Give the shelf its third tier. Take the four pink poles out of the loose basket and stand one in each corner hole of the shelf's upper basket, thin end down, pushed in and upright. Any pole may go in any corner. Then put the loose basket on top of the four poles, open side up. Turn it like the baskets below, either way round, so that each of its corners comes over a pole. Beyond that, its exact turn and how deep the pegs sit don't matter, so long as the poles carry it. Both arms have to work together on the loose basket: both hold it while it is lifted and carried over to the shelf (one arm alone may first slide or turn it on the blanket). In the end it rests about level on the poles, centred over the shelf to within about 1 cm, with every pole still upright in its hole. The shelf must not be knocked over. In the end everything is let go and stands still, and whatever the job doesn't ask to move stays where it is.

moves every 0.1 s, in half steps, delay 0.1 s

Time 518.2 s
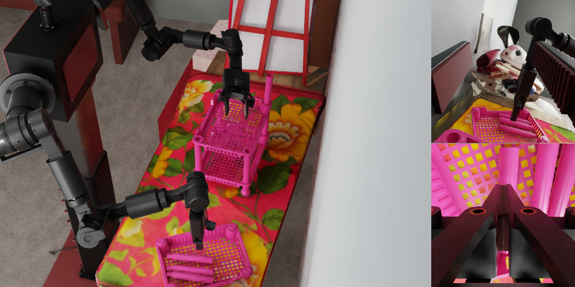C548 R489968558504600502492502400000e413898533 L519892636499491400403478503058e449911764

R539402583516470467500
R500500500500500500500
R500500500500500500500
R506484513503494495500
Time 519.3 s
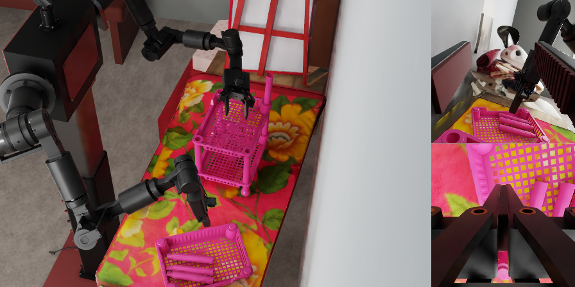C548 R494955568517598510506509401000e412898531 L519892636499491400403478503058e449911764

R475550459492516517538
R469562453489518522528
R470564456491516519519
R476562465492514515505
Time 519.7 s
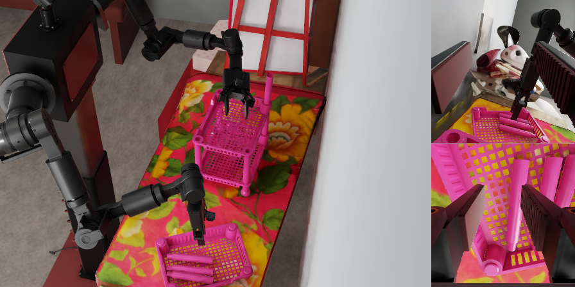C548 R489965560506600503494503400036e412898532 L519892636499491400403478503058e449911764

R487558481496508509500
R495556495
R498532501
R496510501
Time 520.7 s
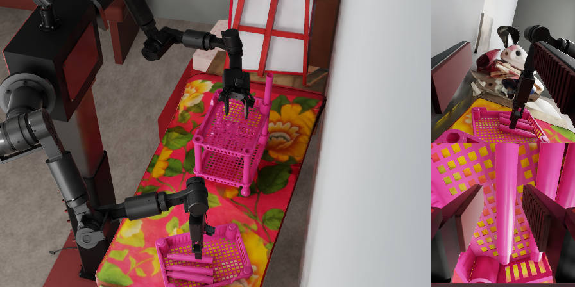C548 R487979556501600500489500401038e411900534 L519892636499491400403478503058e449911764

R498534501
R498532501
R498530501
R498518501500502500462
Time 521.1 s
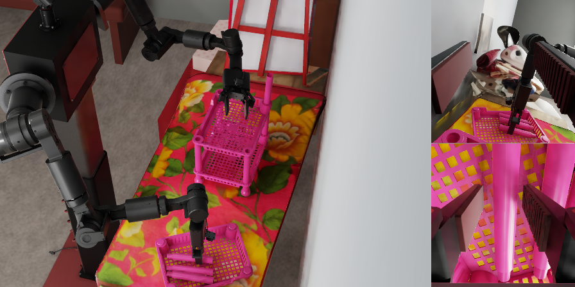C548 R487986556501600500489500401038e410901535 L519892636499491400403478503058e449911764

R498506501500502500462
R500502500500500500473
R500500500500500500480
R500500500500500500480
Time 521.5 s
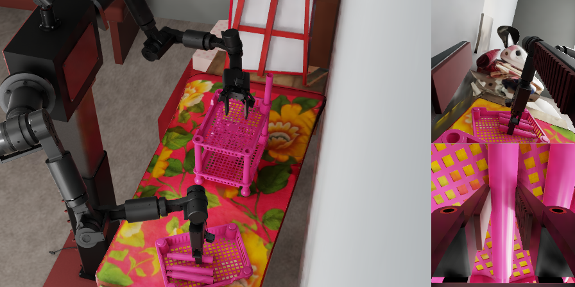C548 R487987556501600500489500401021e409901535 L519892636499491400403478503058e449911764

R500500500500500500480
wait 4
R500468500
R500438500
R505404509501496496490
R513380517502494491490
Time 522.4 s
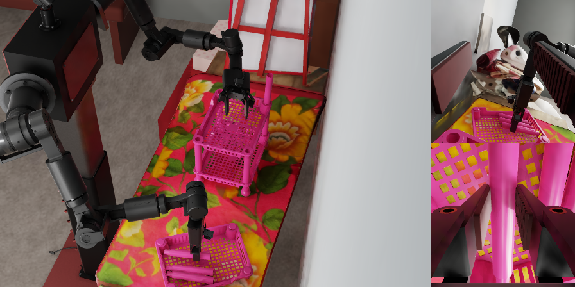C548 R486980557500600500489500401021e410900534 L519892636499491400403478503058e449911764

R527384545507482481490
R540394570513472472490
R543400582516470467490
R541402582516468467490
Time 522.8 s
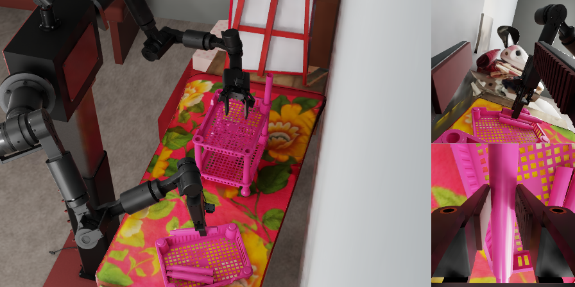C548 R492957568514599508504507400021e412899532 L519892636499491400403478503058e449911764

R541402582516468469490
R539402583516470469490
R541400584516470467490
R541400584516470467490
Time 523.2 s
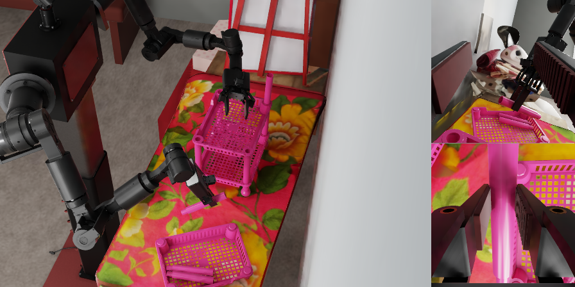C548 R500937585532591524530515406021e412899532 L519892636499491400403478503058e449911764

R541400584516470467490
R539400585516468469490
R539402583516470469490
R541398584518470468490
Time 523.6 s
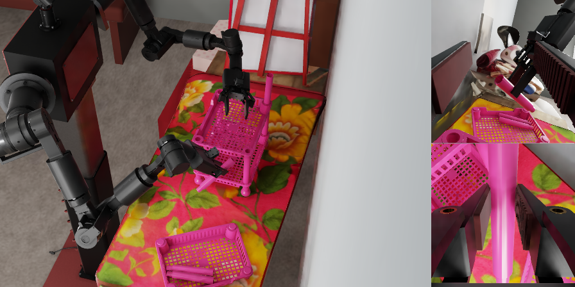C548 R509917602545578543555514417021e415897533 L519892636499491400403478503058e449911764

R539398585518470468490e522486506
R539398583516470469490e525484510
R537400583516470469490
R537400583517470471490
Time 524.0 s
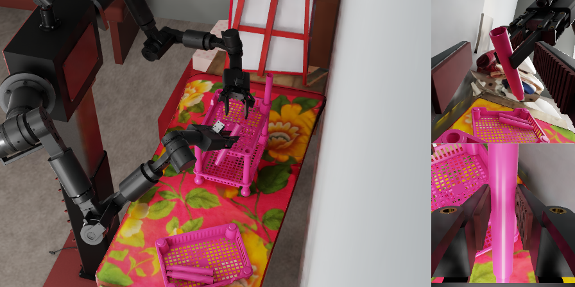C548 R517895619550560563575507434021e419895536 L519892636499491400403478503058e449911764

R532416572516474475490
R526430559513480480490
R513464532508490490490
R505486511
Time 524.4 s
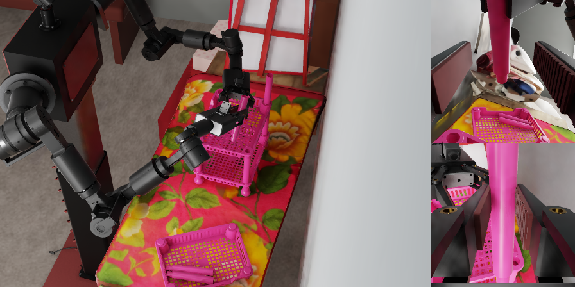C548 R523880632547545576585499448021e424892540 L519892636499491400403478503058e449911764

hold
hold
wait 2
L503500481500500500494
L506500461500500500494
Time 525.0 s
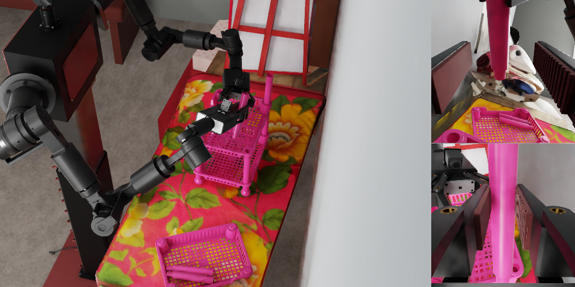C548 R524879633547544576585499448021e425891541 L519892636500491400403477502057e450911764

L507500457500498500488
L503498458500500500493
L500498461500500500490
L500496463500500500494e516492491
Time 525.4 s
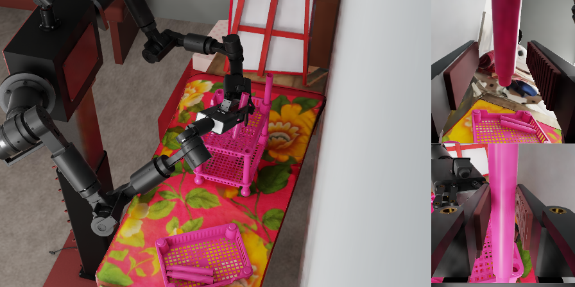C548 R524879633547544576585499448021e425891541 L521893628500491400403477502045e451910759

L498496478500500500460e515494500
L498500492500500500460
L500500500500500500473
L500500500500500500478
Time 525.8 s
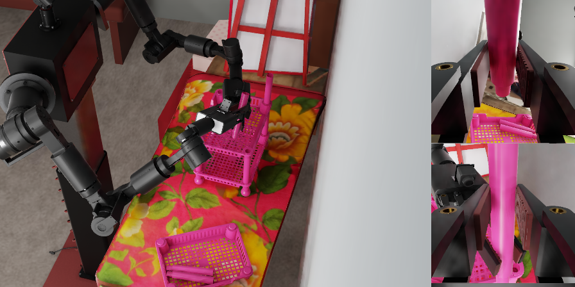C548 R524879633547544576586499448021e425891541 L520893624500491400403477502022e453909758

L500500500500500500478
L500500500500500500478
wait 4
R500500500500500500523
R500500500500500500524
R500500500500500500521
R500500500500500500507
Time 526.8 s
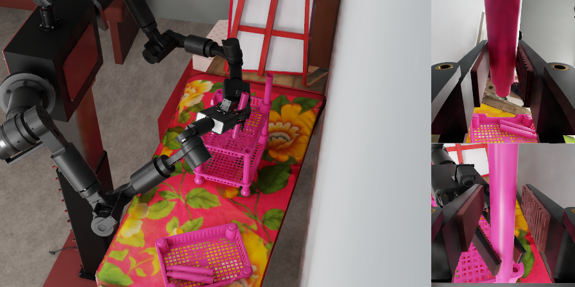C548 R524879633547544576586499448040e425891541 L520893624500491400403477502022e453909758

hold
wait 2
R485490475498500501506
R470478452499502502505
R464510429493510512505 L498500530
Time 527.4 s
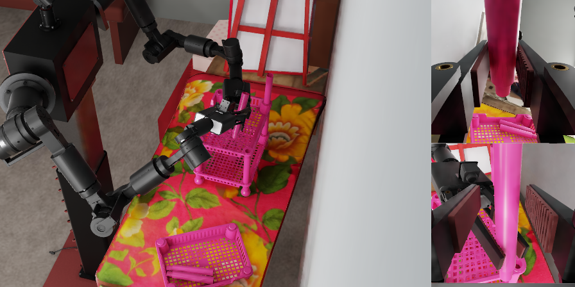C548 R521878631546545576586500448045e424891539 L520893624500491400403477502022e453909759

R461550415488518524500 L498498561502502499490
R460580411483522529500 L488508592517506493490e508490585
R463590415484524531500 L478516611530510488490
R463594417482524534500 L471520624535514482490
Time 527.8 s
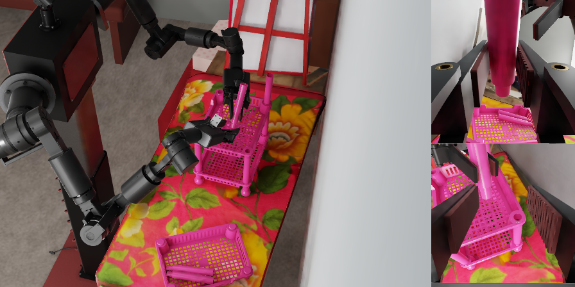C548 R513889615546559566577510437047e421892531 L518892637497497400402479504022e454908769

R461594417482524534500 L469524624537514482490
R461592417482526532500 L470522626538514481490
R459594418482526532500 L470520626538514481490
R459594418481526530496 L472520626538514481490
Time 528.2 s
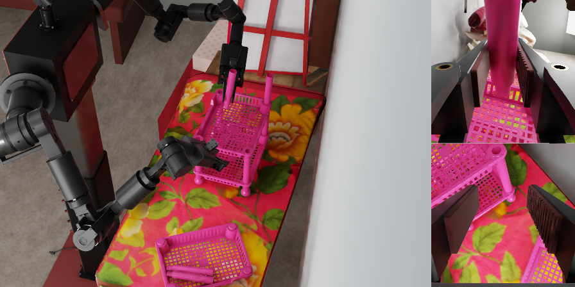C548 R505907598540577550560519422047e417892525 L511896662488524404401489510022e458900791

R458590420483526529500 L471520622537514482490e514450569
R455592419484526531500 L471520624537514482490e509450564
R455592419484526531500 L472520619537512484490
R455592417484526531500 L483536581526508489490
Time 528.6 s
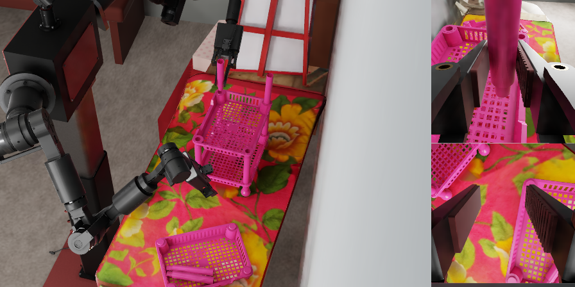C548 R497926581530590533539520410043e414893522 L504901687483550415402498519022e461890805

R453592419484528531500 L491554544513504494490
R451592420481528530500 L496538516
R451592420481526530500 L497514505
R451592420484526531500
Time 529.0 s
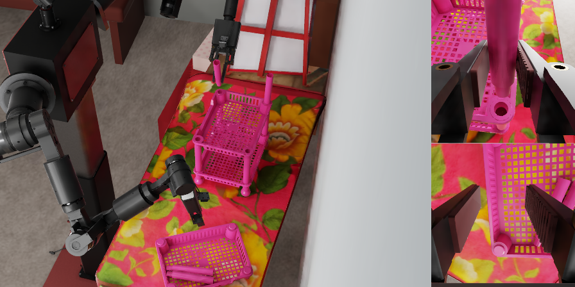C548 R487945565514598517516514402043e411894520 L503908697483559421402499521022e459886811

R451590420484528531500
R454590423483526529500
R456590429484524527500
R467584455491516519500
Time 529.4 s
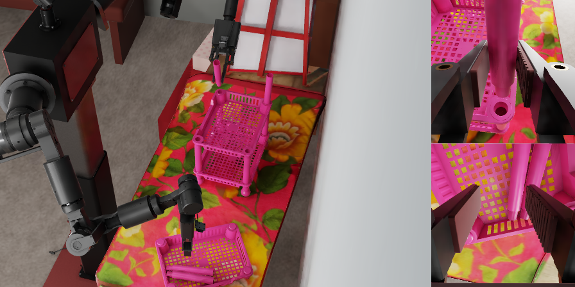C548 R477964548494600504495503400043e410894520 L503908697483559421402499521022e459886811

R480578479496508509500
R490546494
R493516498
hold
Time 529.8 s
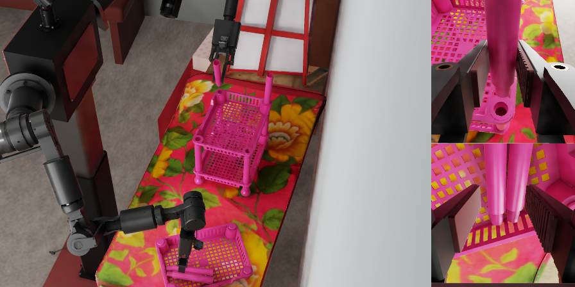C548 R473976543488599501488500401043e408896521 L503908697483559421402499521022e459886811

hold
hold
R497510503500500500460 L500520506501502498490
R495520503500502500460 L499542511
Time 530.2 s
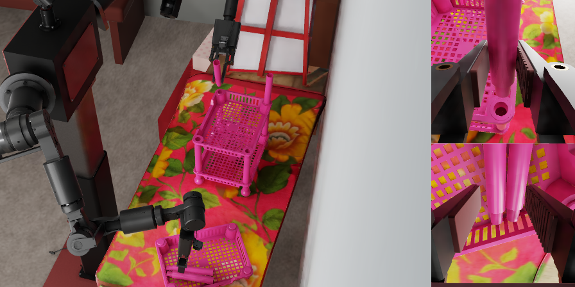C548 R473977543488599501488500401037e408896521 L503909697483559421402500521022e459886811

R495524503500502500469 L500550515
R495524503500500500489 L500548516
R498524501 L501536510
R500524500 L501528504
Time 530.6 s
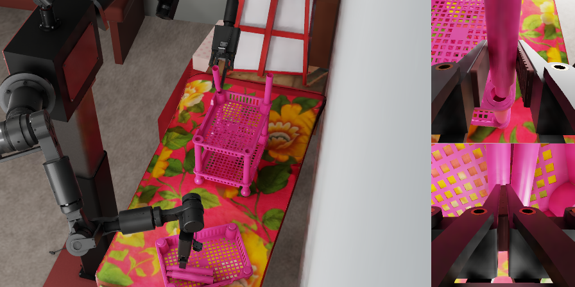C548 R473980544489599501488500401000e407897522 L503918699483560422403501523022e455888811

R501514510 L501522502
R501504520 L501518502
R500500525 L499512498
R500500525 L498508494
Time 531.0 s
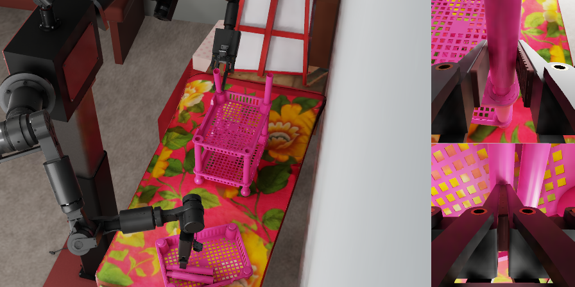C548 R474983546489599501488500401000e407898524 L504921699483559421402501522022e453890811

R503502526 L499504496494500502490
R503502526 L500502500486500504490
R502500524 L504502507475498507490
R503500526 L506504513465498509490
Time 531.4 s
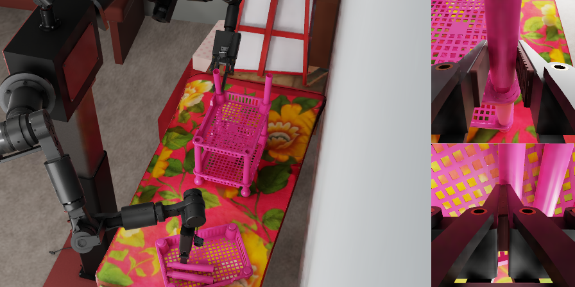C548 R474983551489599501488500401000e408898526 L503922699482553417403502523022e451892810

R502484516 L506506515462498512490
R502466506 L504506514464498512490
R504468493501500510526 L502504508479498508490
R512474482501500520526 L501504502493498506490e496512485
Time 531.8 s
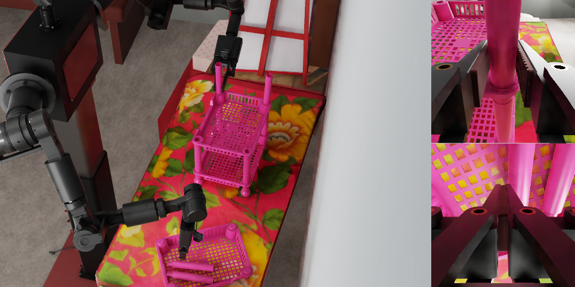C548 R473980554486599501489500401001e410898528 L504923702480530407402501522022e445897806

R513492486503502518535 Le499506490
R508506492501502510518
R501508496500500506510
hold
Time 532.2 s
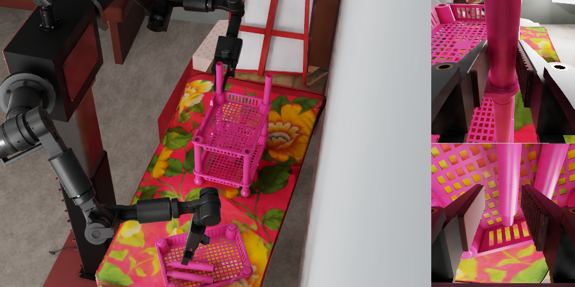C548 R475978551476597502488499401036e419893530 L504923702480528406402501521022e445899804

hold
hold
hold
R493518498 L500500500502500499522
R486534495 L500500500502500499522
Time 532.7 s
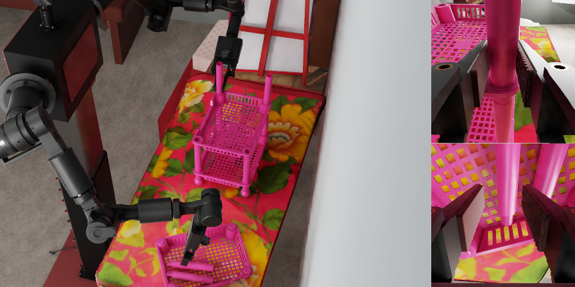C548 R475979551476597502488499401037e419892531 L504923702480529406402501521023e445899804

R487534497 L505488528500500500524
R489532499 L512472553498500501510
R492530500 L525458568504498501507
R492528500 L532450574511494501506
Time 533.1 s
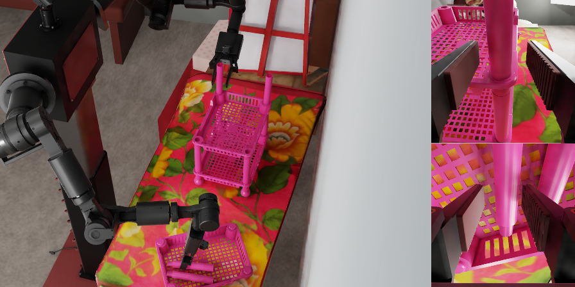C548 R474985550476597502488499401037e417894531 L505920708479528406402500521045e446896807

R494516500502500499463 L549440545528484503500
R496504501502500499463 L563434510543476505500
R498502501500500500475 L562428492546476502495e560430538
R500502500500500500478 L557430487546476502495e579422524
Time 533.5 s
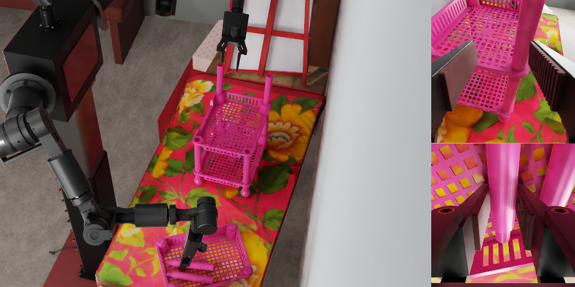C548 R473988551476597503488500401023e416895531 L516909716489548413401489506049e452885817

R500500500500500500478 L547430475546476502493
R500500500500500500478 L541428468547476504500
L530428459546476502500
L524428452545474498500
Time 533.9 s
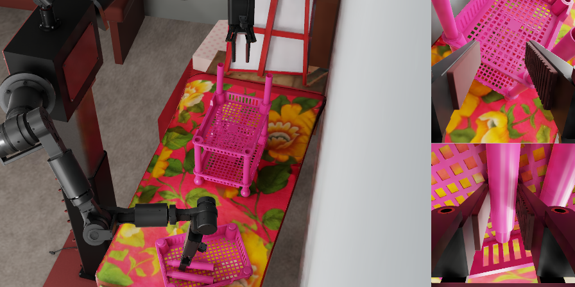C548 R473988551476597503488500401023e416895531 L525895710501574433403484481043e472866817

L515430446544474494500
L510428445544472492500
L503436451535476493500
L503444458527482493500
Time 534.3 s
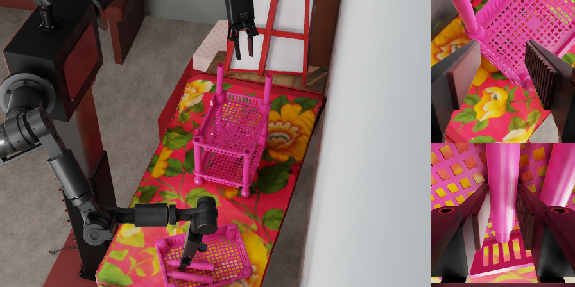C548 R473988551476597503488500401023e416895531 L528882701513591462411494456042e495846799

L499468473513492494500
L499490488
hold
hold
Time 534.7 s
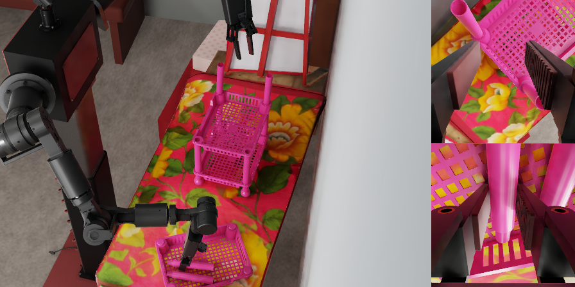C548 R473988551476597503488500401023e416895531 L527877696517594470413500451042e502840785

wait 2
R500470500
R500442500
R506412507501498496490
R513392511500496494490
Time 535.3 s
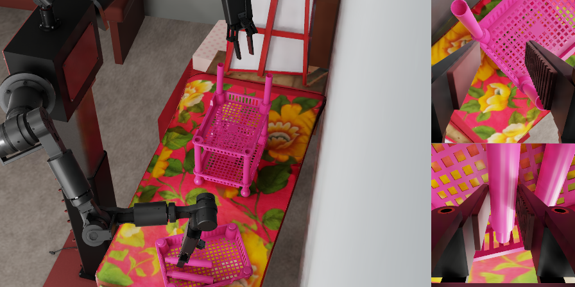C548 R471981551476597503489500401023e416894530 L528877696517594470413500451042e502840785

R536400540505486482490
R558416569511480470490
R564426584512478468490
R564430584512476468490
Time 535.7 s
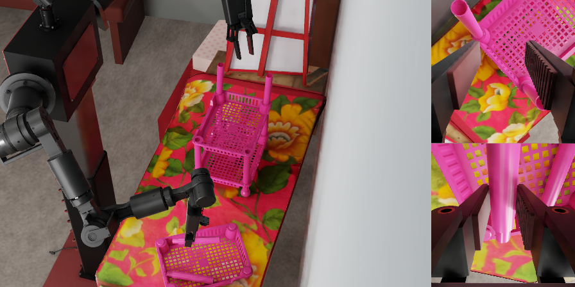C548 R480962560489599505499505400023e417893528 L528877696517594470413500451042e502840785

R565430586513476465490
R565428586513476465490
R565428586512476466490
R565428586512476466490
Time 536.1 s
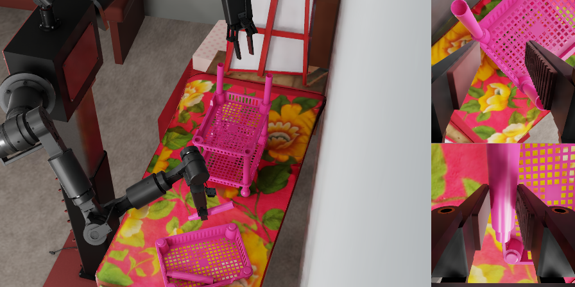C548 R493948578512598515518512402023e419893531 L528877696517594470413500451042e502840785

R563428589512476468490
R563430587514478467490
R563428587513478465490
R563428587512478466490
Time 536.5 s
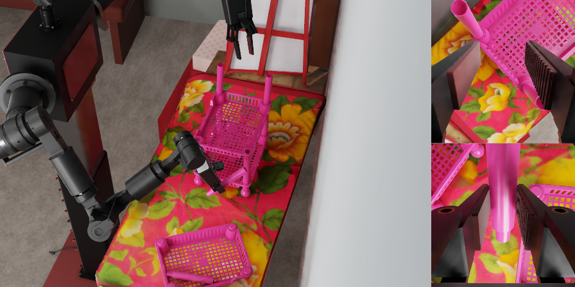C548 R507933595532591527538514409023e421892534 L528877696517594470413500451042e502840785

R563428587512476468490
R563428589514476467490
R563428587514478467490
R560430585512478468490
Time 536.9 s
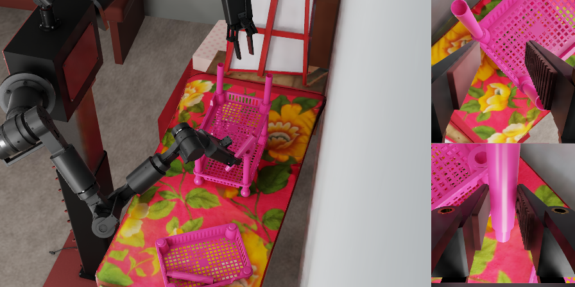C548 R521918614547578542557509418023e423892538 L528877696517594470413500451042e502840785

R561430587512478468490
R561430587514478469490
R545472567510484477490
R531512546508490485490
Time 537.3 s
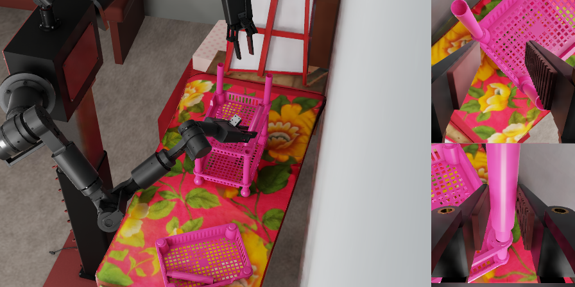C548 R533904631556561556570500429023e425892543 L528877696517594470413500451042e502840785

R514520521504494493490
R503508505
hold
hold
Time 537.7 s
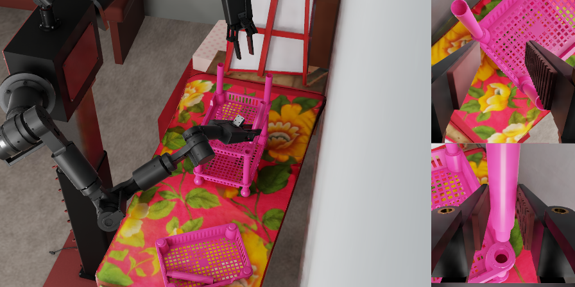C548 R536908635556558559573499432023e423893545 L528877696517594470413500451042e502840785

hold
R488514493
R478530487499500502490
R479544485
R486544487
